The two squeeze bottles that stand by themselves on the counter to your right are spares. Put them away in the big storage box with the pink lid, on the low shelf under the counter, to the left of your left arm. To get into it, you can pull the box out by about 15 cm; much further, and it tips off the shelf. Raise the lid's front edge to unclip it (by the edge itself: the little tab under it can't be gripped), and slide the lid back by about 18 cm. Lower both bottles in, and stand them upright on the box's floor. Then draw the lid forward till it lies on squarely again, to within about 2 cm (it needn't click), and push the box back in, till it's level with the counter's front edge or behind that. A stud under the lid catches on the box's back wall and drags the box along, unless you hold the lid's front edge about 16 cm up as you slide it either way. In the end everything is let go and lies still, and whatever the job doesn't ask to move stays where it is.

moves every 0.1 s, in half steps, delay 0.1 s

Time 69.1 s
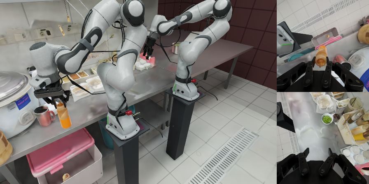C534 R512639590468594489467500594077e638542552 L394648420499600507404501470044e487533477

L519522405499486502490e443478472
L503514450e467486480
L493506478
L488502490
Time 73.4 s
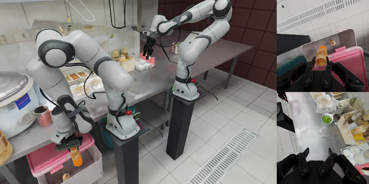C534 R512639590468594489467500594077e638542552 L399727414497600508407500464044e415558405

L510606498
L511608496
L510604495
L511604496
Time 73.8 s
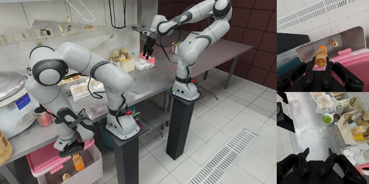C534 R512639590468594489467500594077e638542552 L399742414497600509407501464044e407574400

L511606496496502499490
L511602496494504498490
L511604494494504498490
L511604494493504499490
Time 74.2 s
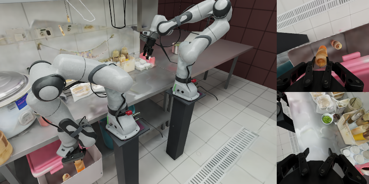C534 R512639590468594489467500594077e638542552 L399754415498600509407501463044e404588398

L511600494494502500490
L512598495494502500490
L512596495494504500490
L511580494494504500490
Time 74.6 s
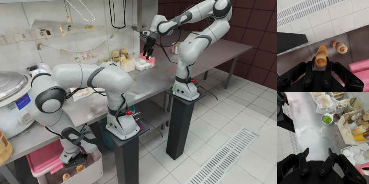C534 R512639590468594489467500594077e638542552 L399768415498600509407501463044e402602397

L511564494494504500490
L511544494494504500490
L512526492493504499490
L512512492494504498523
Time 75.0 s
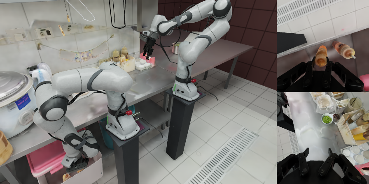C534 R512639590468594489467500594077e638542552 L398779415497600509407501463044e402612397

L514502493494504498523
L514502493494504498523
L517502493494504498515
L520502496494504498505
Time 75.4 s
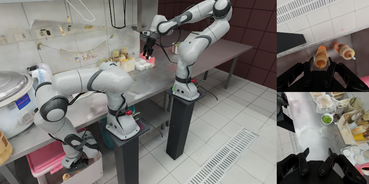C534 R512639590468594489467500594077e638542552 L398779414497600508407500463067e402613398

L518502497
L513500500
L509498502
L504496501
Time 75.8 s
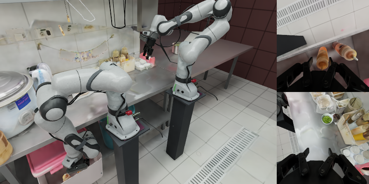C534 R512639590468594489467500594077e638542552 L400780414497600506406500466066e401614399

L503494500
L503494500
L503494500
L503454500
